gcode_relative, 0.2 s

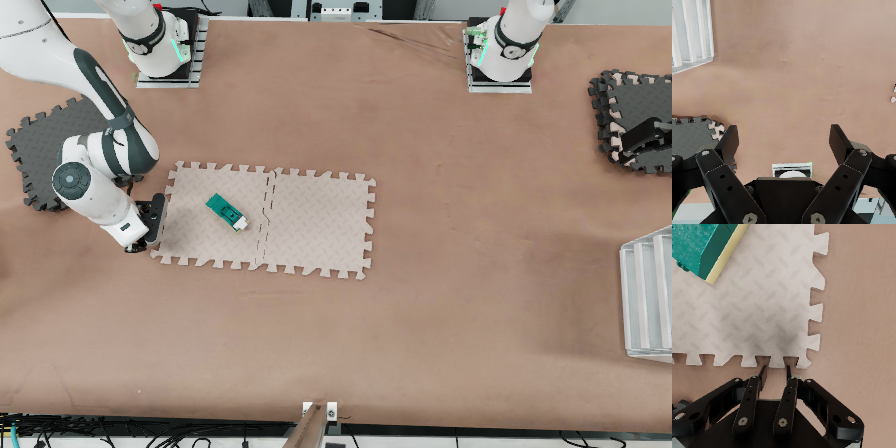R 564 -467 18, 0 -3 -100, 100 -5 0, 35. L 549 547 442, -3 -1 -100, -4 -100 1, 88. Camera 872 45 1041, -32 -2 -95, -2 100 -1

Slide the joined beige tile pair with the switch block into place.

T1 G91 G1 X-1.9 Y0.5 Z0.0 A0.4 B-0.2 C0.0 S76.4
